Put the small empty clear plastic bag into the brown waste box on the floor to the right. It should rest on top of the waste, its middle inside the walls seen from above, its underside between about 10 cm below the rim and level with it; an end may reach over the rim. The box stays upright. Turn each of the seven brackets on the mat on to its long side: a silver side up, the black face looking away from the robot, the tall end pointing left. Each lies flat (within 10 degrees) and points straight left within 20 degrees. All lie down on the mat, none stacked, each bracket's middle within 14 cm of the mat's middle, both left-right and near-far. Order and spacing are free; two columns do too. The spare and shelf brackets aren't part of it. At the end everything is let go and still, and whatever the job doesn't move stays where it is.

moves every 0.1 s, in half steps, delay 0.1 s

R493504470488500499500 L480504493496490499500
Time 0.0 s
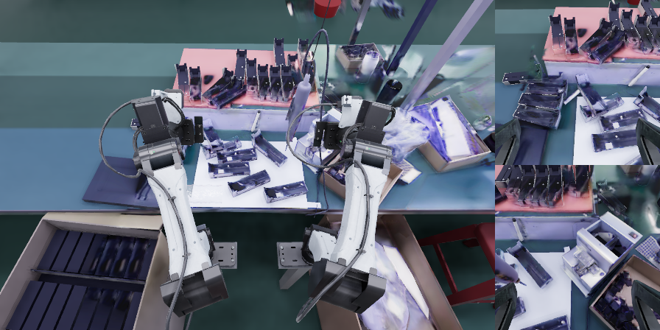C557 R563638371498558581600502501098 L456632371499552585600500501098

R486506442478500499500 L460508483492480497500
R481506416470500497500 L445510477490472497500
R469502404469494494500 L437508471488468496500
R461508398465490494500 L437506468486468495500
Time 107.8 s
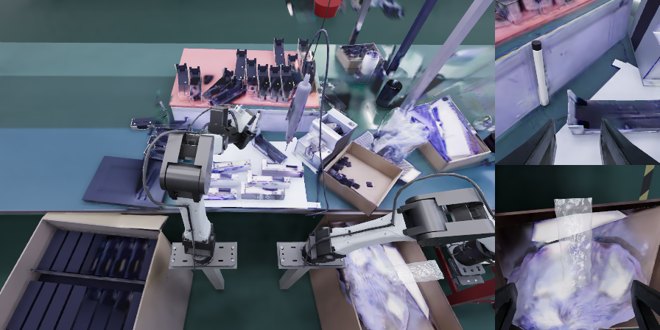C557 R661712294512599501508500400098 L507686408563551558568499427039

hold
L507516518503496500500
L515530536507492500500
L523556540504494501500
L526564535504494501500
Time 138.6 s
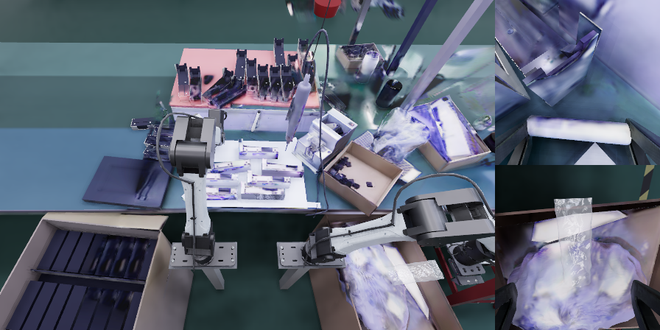C557 R661712294512599501508500400098 L450709417448568552571500570078

hold
L497504498
hold
hold
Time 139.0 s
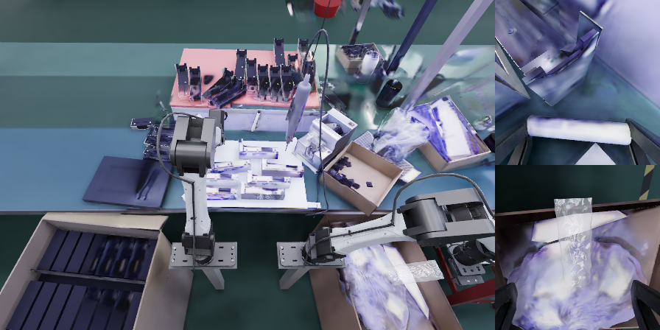C557 R661712294512599501508500400098 L450710417447568551571502571078

hold
hold
hold
L498500503501500498504
L496502505
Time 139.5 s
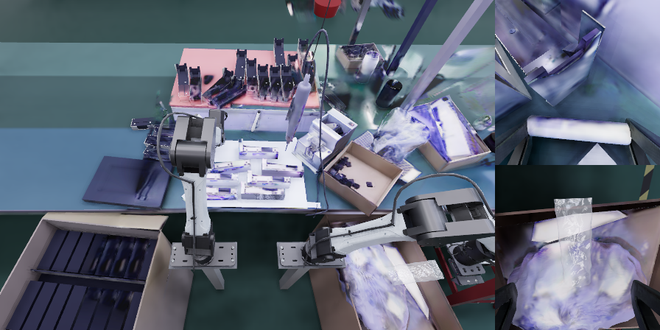C557 R661712294512599501508500400098 L450710417447568551570502571078

L496502505500500497515
L498500503500500497515
L499498504501500498510
L501498506
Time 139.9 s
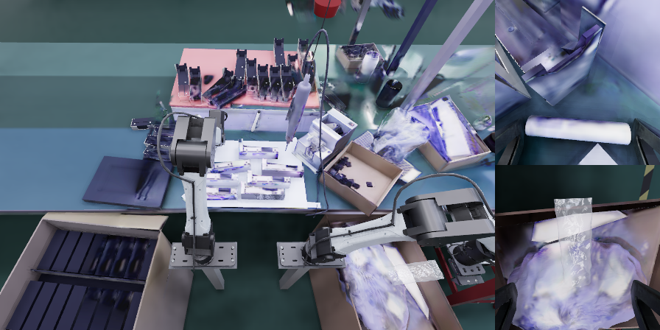C557 R661712294512599501508500400098 L450710417447568551570502571092

L499498504
L499498504
L502486504
L506474502
L507460498
L507446490
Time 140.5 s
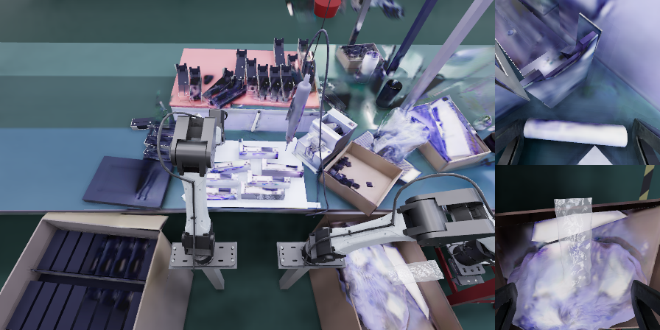C557 R661712294512599501508500400098 L450710417447568550570502571092

L510438490495510496500
L514434491490518493500
L522420481484530488500
L524410468478538486500
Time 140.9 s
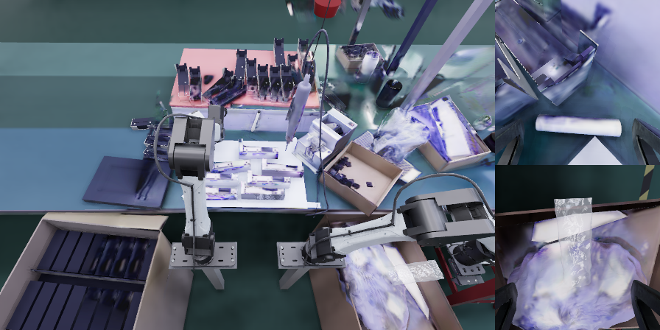C557 R661712294512599501508500400098 L452703416451571551574503567092

L526390452476540485506
L527374443478538486506
L535374429480538487500
L543384415477538488500
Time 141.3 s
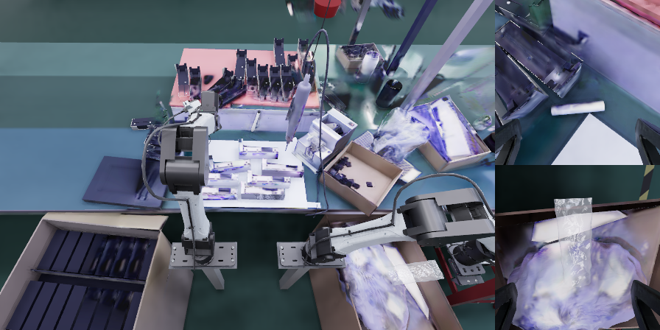C557 R661712294512599501508500400098 L455684411464577553584502555097

L548400399476538489500
L551406391476538489500
L557416380474538491500
L562420377474538491500
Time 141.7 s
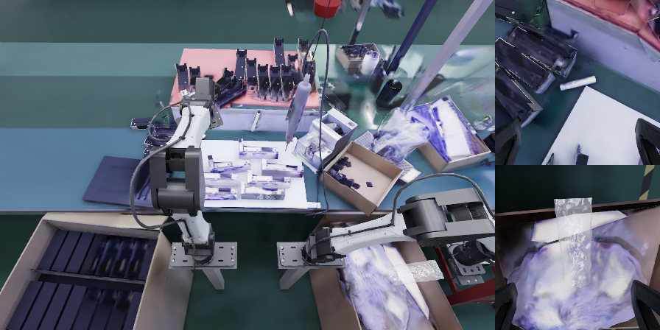C557 R661712294512599501508500400098 L461666397476583551592502540097

L563436382477538490500
L558450389479536492500
L552460394480532493500
L539472422484524495500
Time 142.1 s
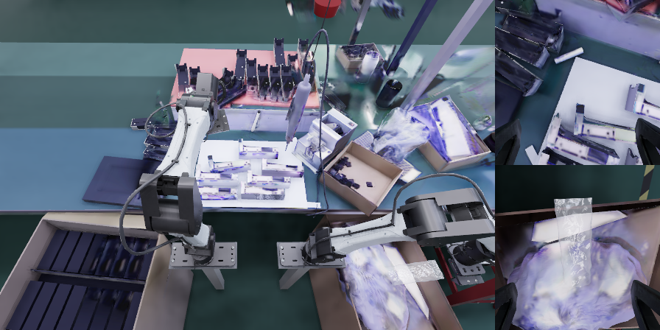C557 R661712294512599501508500400098 L469658383486587547597502526097

L535474429486526495500
L533476432488526496500
L535474434489528494500
L532470437492526494500
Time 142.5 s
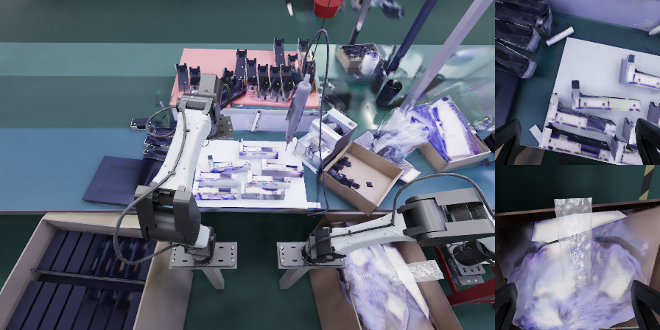C557 R661712294512599501508500400098 L473656376490590543599503517097

L525474449495522494500
L522482454495518496500
L521486458495518496500
L520484463496516495500
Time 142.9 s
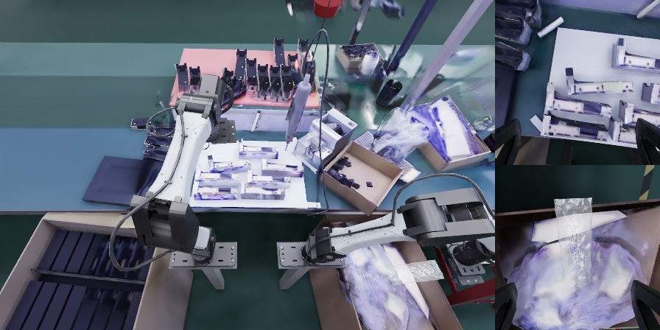C557 R661712294512599501508500400098 L475654371494591540600502509097

L519482464498514496500
L518482466498514496500
L518482466498514496500
L513484470499514494500
